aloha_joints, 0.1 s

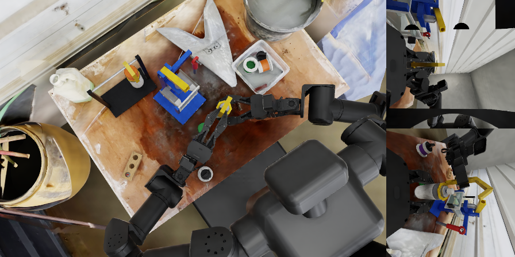R joints 20 -49 17 -145 -32 31 10, 335 -17 124, 49 77 -40, 84 -54 -2, 50. L joints -51 64 -104 -116 38 -48 9, 317 0 241, 41 -88 24, -90 -43 -1, 14. Camera 226 175 1210, 10 -7 -99, -57 -82 0
[-0.891, 1.110, -1.810, -2.027, 0.663, -0.838, 0.150, 0.13, 0.341, -0.847, 0.298, -2.532, -0.555, 0.534, 0.177, 0.47]

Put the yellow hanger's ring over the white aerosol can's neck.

[-0.890, 1.109, -1.810, -2.025, 0.663, -0.840, 0.150, 0.30, 0.341, -0.847, 0.298, -2.532, -0.555, 0.534, 0.177, 0.07]
